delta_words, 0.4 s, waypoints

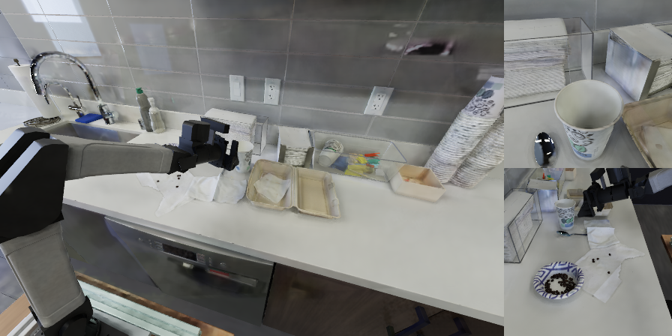R -77 388 557, 49 35 80, 85 1 -53, 74. Camera 482, 2 61 80, 100 -3 0

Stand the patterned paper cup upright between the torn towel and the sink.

R left 1 down 30 near 2 tipnear 3 ccw 1 tipleft 1
